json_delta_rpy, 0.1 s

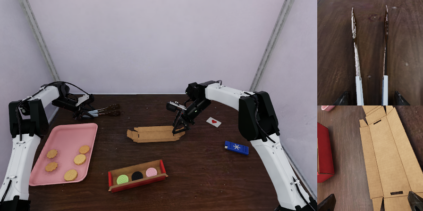R 400 -77 67, -28 70 -66, 88 -9 -47, 94. L 553 353 17, 18 -75 -64, -98 -19 -5, 59. Camera -161 -2 665, 77 0 -64, 0 -100 0

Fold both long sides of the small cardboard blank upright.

{"left": {"position": {"x": -1.4, "y": -0.1, "z": 10.9}, "rotation": {"roll": -0.2, "pitch": -0.1, "yaw": 0.2}, "grip": 0.64}}
